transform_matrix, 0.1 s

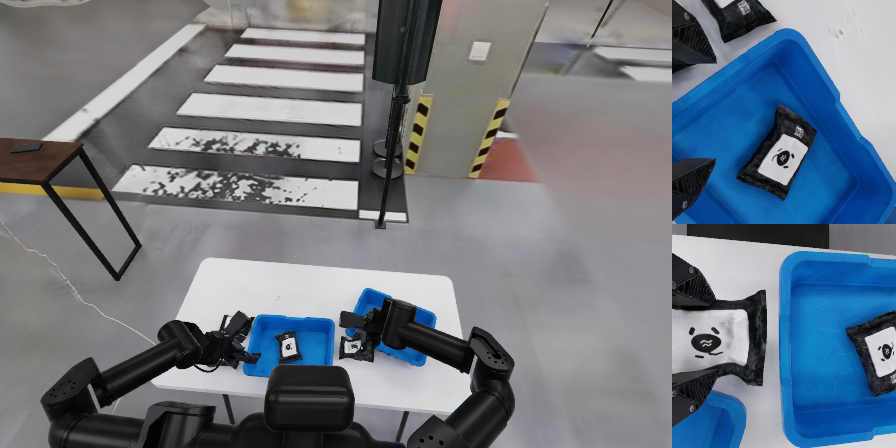R 416 -110 117, -1 31 -95, 100 2 0, 58. L 388 266 101, 40 -32 -86, -62 -79 0, 85. Camera -104 -53 1293, 69 4 -72, 8 -100 3
right matrix: -0.015 1.000 -0.005 0.416 0.951 0.016 0.309 -0.110 0.309 0.000 -0.951 0.117; gripper: 0.058
left matrix: 0.677 -0.615 0.403 0.388 -0.527 -0.788 -0.317 0.266 0.513 0.002 -0.859 0.101; gripper: 0.085

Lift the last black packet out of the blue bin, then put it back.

right gripper: 0.018
left matrix: 0.764 -0.483 0.428 0.391 -0.409 -0.876 -0.257 0.236 0.498 0.022 -0.867 0.103; gripper: 0.087
